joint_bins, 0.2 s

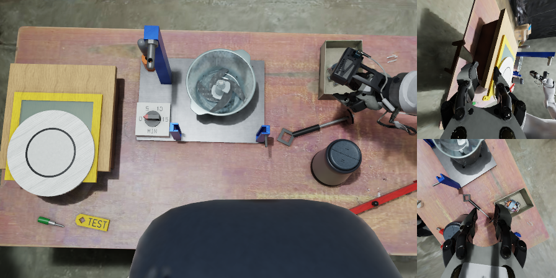R joints -17 -21 10 -93 -20 -34 40, 461 -271 208, 28 50 -82, 87 -50 0, 37. L joints 52 -12 3 -47 -76 -54 -43, 318 592 140, 69 -45 -56, 27 -56 78, 30. Camera 188 23 1067, 17 0 -98, 3 -100 0

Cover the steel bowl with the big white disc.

128 128 128 128 128 128 128 80 227 115 11 135 122 119 103 63
